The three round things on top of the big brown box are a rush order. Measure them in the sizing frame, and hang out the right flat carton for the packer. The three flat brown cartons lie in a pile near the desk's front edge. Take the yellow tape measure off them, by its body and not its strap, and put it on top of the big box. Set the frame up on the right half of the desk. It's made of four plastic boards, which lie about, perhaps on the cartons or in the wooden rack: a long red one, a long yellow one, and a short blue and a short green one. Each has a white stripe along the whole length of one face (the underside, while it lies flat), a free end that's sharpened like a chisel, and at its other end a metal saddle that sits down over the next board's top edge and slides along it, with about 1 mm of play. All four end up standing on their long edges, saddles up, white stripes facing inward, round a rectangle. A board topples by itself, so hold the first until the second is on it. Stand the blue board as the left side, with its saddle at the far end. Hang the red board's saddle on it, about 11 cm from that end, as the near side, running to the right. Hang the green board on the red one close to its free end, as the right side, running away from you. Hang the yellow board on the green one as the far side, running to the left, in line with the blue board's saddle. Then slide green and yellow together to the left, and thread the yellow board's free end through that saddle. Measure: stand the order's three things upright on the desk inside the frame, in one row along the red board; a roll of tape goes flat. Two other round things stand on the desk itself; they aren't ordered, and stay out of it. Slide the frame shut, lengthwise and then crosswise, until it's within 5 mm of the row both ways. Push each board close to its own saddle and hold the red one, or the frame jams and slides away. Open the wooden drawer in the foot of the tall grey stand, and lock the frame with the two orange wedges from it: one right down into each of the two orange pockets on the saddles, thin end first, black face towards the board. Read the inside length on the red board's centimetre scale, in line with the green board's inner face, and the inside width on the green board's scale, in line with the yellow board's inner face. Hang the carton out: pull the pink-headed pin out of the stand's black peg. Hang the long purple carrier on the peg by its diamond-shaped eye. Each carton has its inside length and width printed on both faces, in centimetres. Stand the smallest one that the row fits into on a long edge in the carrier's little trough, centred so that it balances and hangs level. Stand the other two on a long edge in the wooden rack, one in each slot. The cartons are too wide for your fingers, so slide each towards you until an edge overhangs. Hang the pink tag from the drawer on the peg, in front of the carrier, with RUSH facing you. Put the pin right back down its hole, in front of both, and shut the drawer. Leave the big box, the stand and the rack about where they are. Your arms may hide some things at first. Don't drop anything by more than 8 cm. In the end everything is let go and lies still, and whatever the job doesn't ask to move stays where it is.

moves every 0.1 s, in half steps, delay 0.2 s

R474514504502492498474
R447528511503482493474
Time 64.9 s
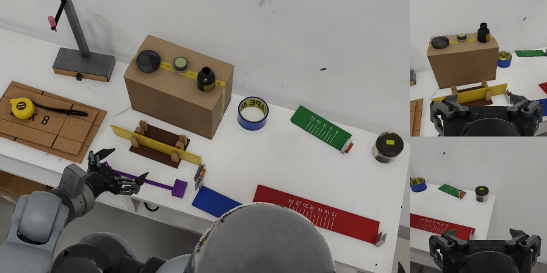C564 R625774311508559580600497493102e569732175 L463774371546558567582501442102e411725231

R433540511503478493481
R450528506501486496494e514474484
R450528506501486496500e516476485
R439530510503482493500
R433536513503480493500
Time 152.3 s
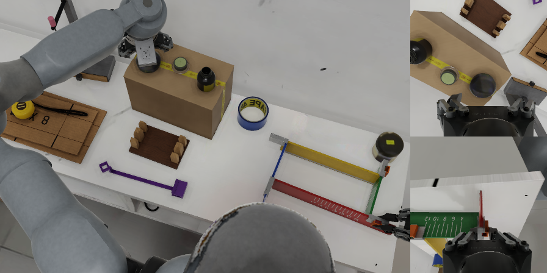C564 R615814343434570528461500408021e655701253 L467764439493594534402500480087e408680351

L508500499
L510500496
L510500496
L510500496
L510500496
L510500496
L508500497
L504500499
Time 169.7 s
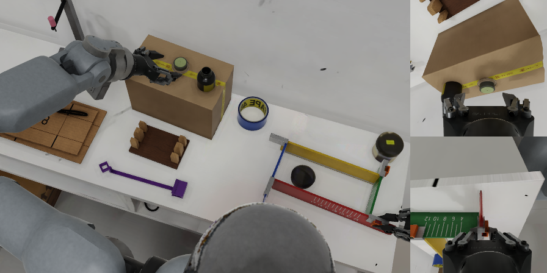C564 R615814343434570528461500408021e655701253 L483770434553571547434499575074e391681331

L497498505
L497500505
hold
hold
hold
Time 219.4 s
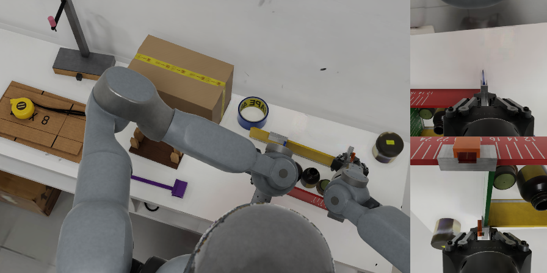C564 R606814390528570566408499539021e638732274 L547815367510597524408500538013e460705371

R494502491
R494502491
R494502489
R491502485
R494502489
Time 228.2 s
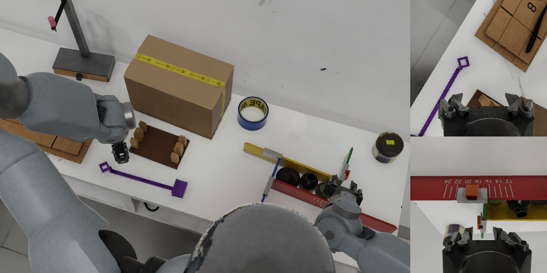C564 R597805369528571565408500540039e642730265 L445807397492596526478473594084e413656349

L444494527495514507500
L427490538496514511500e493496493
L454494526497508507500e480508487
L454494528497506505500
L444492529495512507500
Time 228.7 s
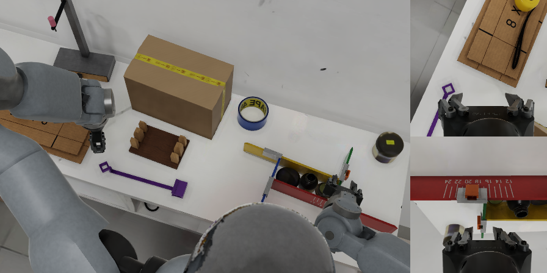C564 R597805369528571565408500540039e642730265 L431806403488597522490476597084e414653349

L428488540496514511500
L454492526497508507500e480512489
L452494526497508507500e473520486
L446496527495510507500
L432490540496512511500
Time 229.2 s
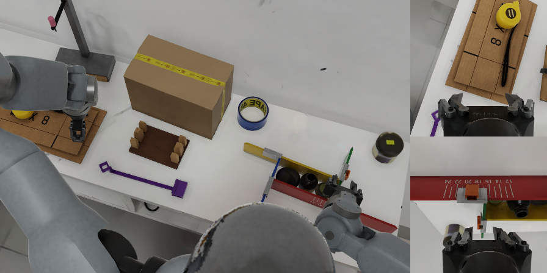C564 R597805369528571565408500540039e642730265 L418805408484597519501481598084e413654348

L453494524495508507500e487516496
L451494522495508507500e478522491
L444496527495510507500
L431492538496510511500
L454494526497506507500
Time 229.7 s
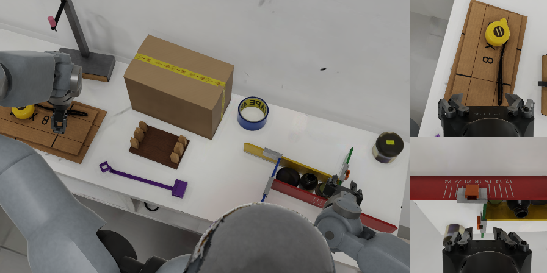C564 R597805369528571565408500540039e642730265 L405804414480597515511487599084e410658347

L454492526497508507500e492518501
L444494527493512509500e495524505
L434494531493508509500
L454494526497506507500
L461492525499506506500
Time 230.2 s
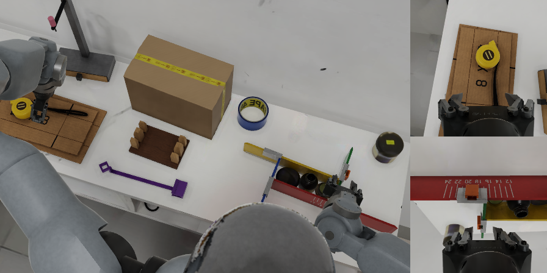C564 R597805369528571565408500540039e642730265 L391803420474596512520493598084e411661350

L466496518497506507500
L466496518497506507500
L472496517497506505500
L478496512
L484496511498504502500
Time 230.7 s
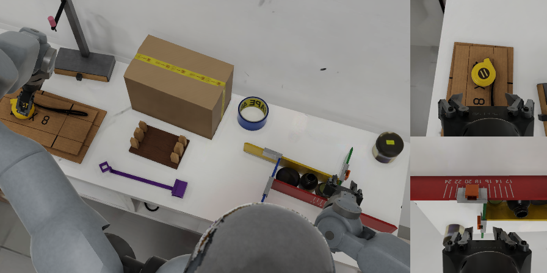C564 R597805369528571565408500540039e642730265 L381802425470595511525497597084e413664353

L487498508
L489498508498502502500
L489498508498502502500
L491498508498504502500
L491498508
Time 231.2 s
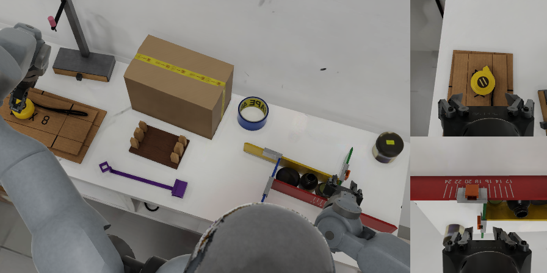C564 R597805369528571565408500540039e642730265 L377801427469594510527499596084e414666354

L495500505
hold
hold
hold
hold
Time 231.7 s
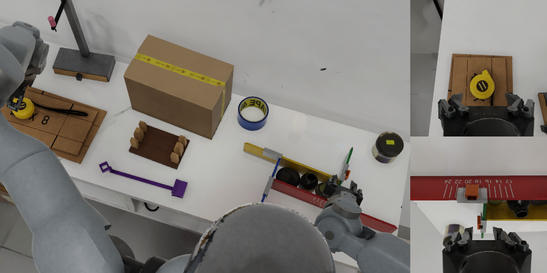C564 R597805369528571565408500540039e642730265 L375801427468594510528500596084e415668355

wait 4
L492526501
L484548501
L479550497500500502500
L486526502
L493520505
L491522506
L488524502
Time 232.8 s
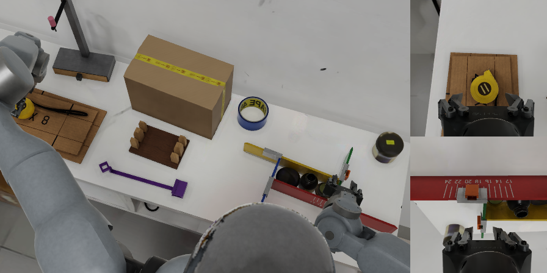C564 R597805369528571565408500540039e642730265 L373810428468594510529500596084e417674357

L490518504
L495514505
L494512503
L494512503
L496508503
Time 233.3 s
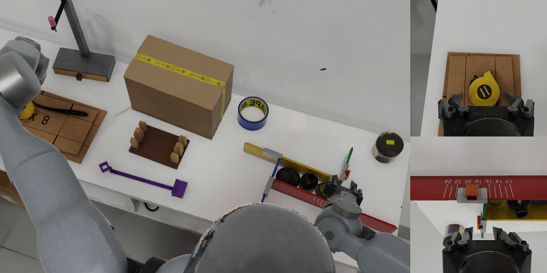C564 R597805369528571565408500540039e642730265 L371815428467594510529500596084e418679359

L496508503
L496510503
L498506502
hold
L500498502502500500460
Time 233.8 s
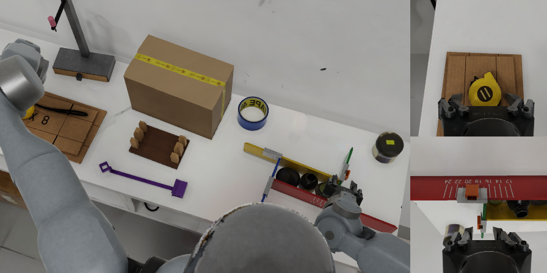C564 R597805369528571565408500540039e642730265 L370818428467594510529500596084e419682359

L500500500502500500460
L498500498500500500460e507498505
L498500498500500500460e509498505
L496500499498500502460
L498500498500500500460
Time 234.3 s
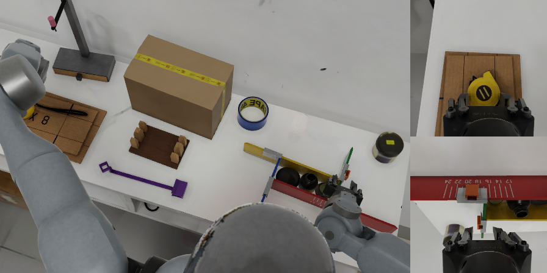C564 R597805369528571565408500540039e642730265 L371818429468594511529499596059e419682360

hold
hold
L497500496
L497500496
hold
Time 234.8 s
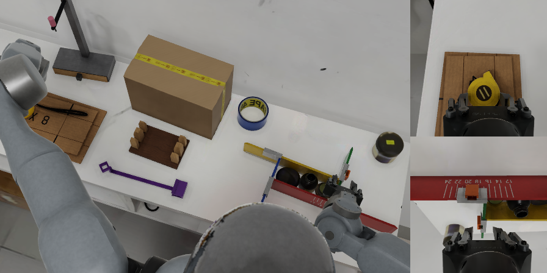C564 R597805369528571565408500540039e642730265 L370818429468594511529499596060e420681360

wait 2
L500454498
L502408500500502502490
L540402512502510500490
L581424509500516498490
L588448504500516498490
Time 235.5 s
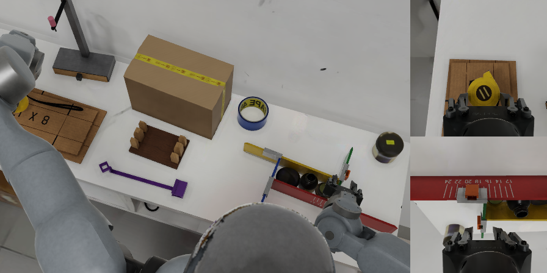C564 R597805369528571565408500540039e642730265 L370806429467594512531499595060e417672357

L578458505500514498490
L567466503498514498490
L541476505500508500490
L544476507502508500490
L553472503500510500490
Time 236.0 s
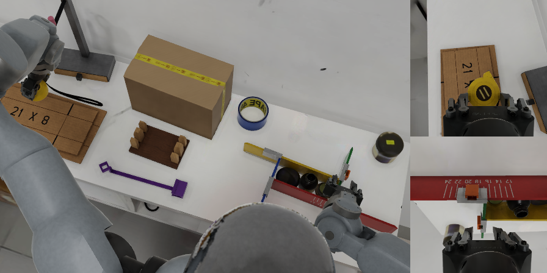C564 R597805369528571565408500540039e642730265 L389794431470594515542499591060e419657354

L571462511500512500490
L546474509500508500490
L543478505500508500490
L554472505500510500490
L571462511502512500490
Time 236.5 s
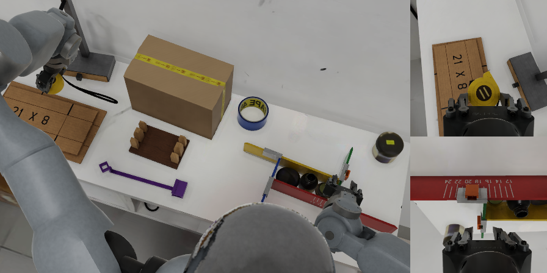C564 R597805369528571565408500540039e642730265 L400788432471594517549499587060e422651354

L546476509502508500490
L545478505500508500490
L556472505500510500490
L573464512502512500490
L546476509502508500490e527478502
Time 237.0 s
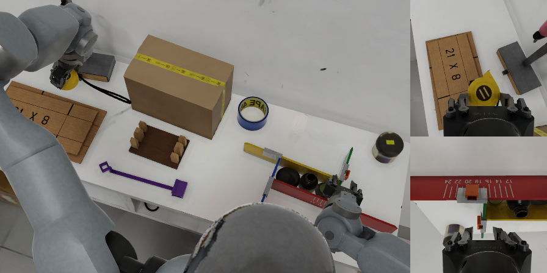C564 R597805369528571565408500540039e642730265 L413782432473594519556499583060e425646353

L545478505500508500490e529478501
L554474505500510502490
L573466510502512500490
L548478508502508500490
L546478507500508500490
